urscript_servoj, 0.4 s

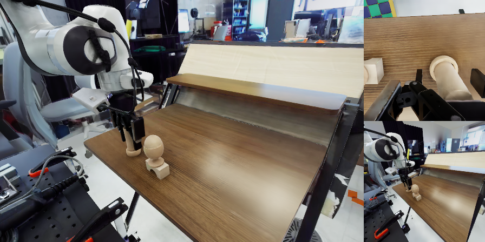R joints 2 31 6 -133 -13 164 19, 500 88 37, 0 0 -100, 0 100 0, 68. Camera 286 -385 334, 60 67 -43, 72 -69 -7
servoj([0.0269, 0.5443, 0.1081, -2.3188, -0.2244, 2.8640, 0.3314])
rq_move(59)

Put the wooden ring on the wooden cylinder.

servoj([-0.0300, 0.3577, 0.1785, -2.3694, -0.1688, 2.7273, 0.2866])
rq_move(1)
